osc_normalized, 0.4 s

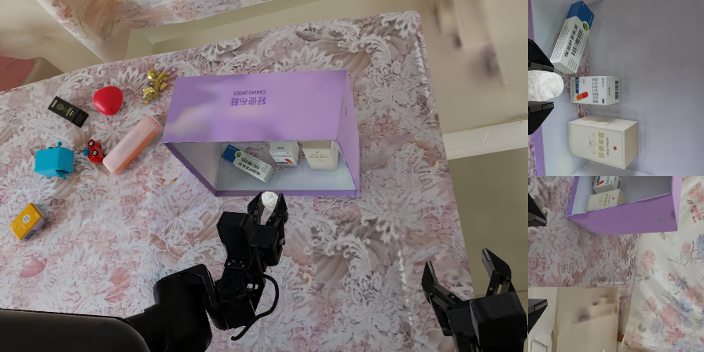R 252 -270 170, 85 23 -47, 26 -96 0, 69. L 366 40 60, 89 -8 -45, -9 -100 0, 29. Camera 155 -198 890, 29 28 -91, 8 -96 -27

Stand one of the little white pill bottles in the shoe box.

[0.000, 0.000, 0.000, 0.000, 0.000, 0.000, -0.31, 0.020, -0.039, -0.002, 0.000, 0.000, 0.000, 1.00]
